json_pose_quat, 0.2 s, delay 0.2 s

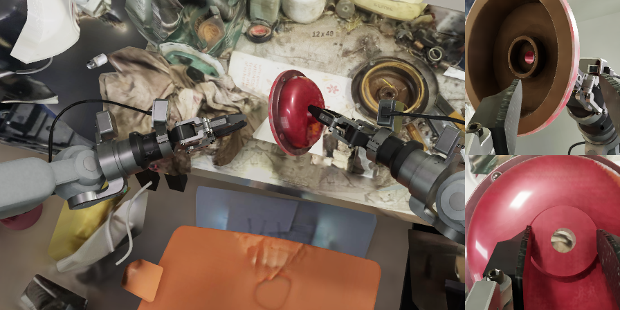R 548 -67 190, 48 79 -39, 35 -58 -74, 40. L 497 62 196, 47 -88 9, -17 0 98, 45. Camera 118 -8 1098, 33 7 -94, 22 -98 0
{"right": {"position": [0.548, -0.067, 0.190], "rotation": [0.459, -0.833, -0.040, -0.308], "gripper": 0.040}, "left": {"position": [0.497, 0.062, 0.196], "rotation": [0.700, 0.666, 0.112, 0.231], "gripper": 0.045}}

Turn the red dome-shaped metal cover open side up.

{"right": {"position": [0.539, -0.071, 0.227], "rotation": [0.577, -0.751, 0.006, -0.322], "gripper": 0.000}, "left": {"position": [0.497, 0.061, 0.196], "rotation": [0.700, 0.666, 0.113, 0.232], "gripper": 0.044}}
